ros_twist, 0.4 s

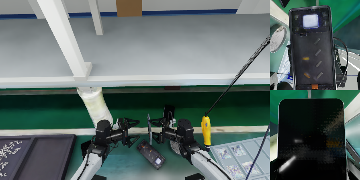R 261 -39 191, 47 85 -25, -45 -2 -89, 80. L 238 38 212, 35 -92 -18, 40 -3 92, 98. Camera -54 38 839, 68 1 -74, 0 -100 -2

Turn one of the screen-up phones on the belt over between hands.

right_twist: {linear: {x: 0.000, y: 0.001, z: 0.001}, angular: {x: 0.00, y: -0.01, z: -0.01}}
right_gripper: {position: 0.064}
left_twist: {linear: {x: 0.000, y: 0.000, z: 0.000}, angular: {x: 0.00, y: -0.01, z: 0.00}}
left_gripper: {position: 0.098}
